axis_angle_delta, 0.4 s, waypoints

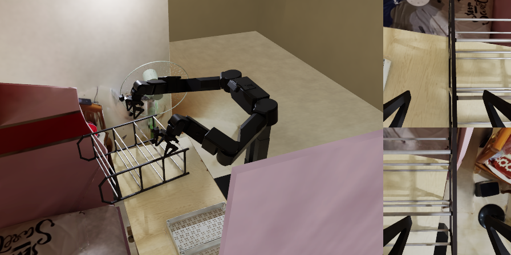R 762 -218 249, 38 6 -92, 14 -99 0, 99. L 707 182 250, 58 9 -81, 14 -99 0, 99. Base. Camera 1080 1521 1331, -31 -77 -56, -93 37 0

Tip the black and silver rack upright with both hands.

right position: 0.0 0.0 0.0; rotation: 0.46 0.88 -0.13 0.1
left position: 0.0 0.0 0.0
base: 1.4 -0.2 0.1
